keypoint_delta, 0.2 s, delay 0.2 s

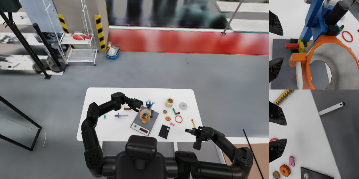R 510 1318 443, -12 92 37, -93 -23 28, 34. L 91 1285 663, 59 80 11, -41 42 -81, 52. Camera 1399, 2 83 56, 100 -2 0

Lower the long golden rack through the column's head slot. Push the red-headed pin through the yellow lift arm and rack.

R540517475518493517505499508 L500500500499502496502498504
